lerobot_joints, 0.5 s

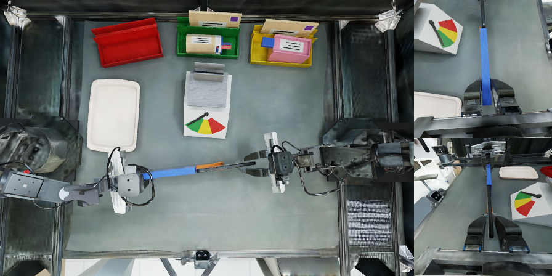R joints 5 -5 67 -6 -37 6, -41 -104 84, -14 89 -44, 99 14 -3, 9. L joints -25 -11 58 69 22 -95, -70 148 60, 7 -64 -76, -99 -12 0, 17. Camera -10 -1 705, 7 -2 -100, 0 -100 2
{"right_j1.pos": 4.9, "right_j2.pos": -5.1, "right_j3.pos": 67.4, "right_j4.pos": -6.1, "right_j5.pos": -37.0, "right_j6.pos": 6.2, "right_grip.pos": 14, "left_j1.pos": -25.4, "left_j2.pos": -11.4, "left_j3.pos": 57.8, "left_j4.pos": 69.2, "left_j5.pos": 21.7, "left_j6.pos": -94.7, "left_grip.pos": 26}

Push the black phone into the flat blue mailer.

{"right_j1.pos": 4.9, "right_j2.pos": -4.3, "right_j3.pos": 67.2, "right_j4.pos": -6.0, "right_j5.pos": -36.9, "right_j6.pos": 5.8, "right_grip.pos": 0, "left_j1.pos": -25.4, "left_j2.pos": -11.4, "left_j3.pos": 57.8, "left_j4.pos": 69.2, "left_j5.pos": 21.7, "left_j6.pos": -94.7, "left_grip.pos": 0}
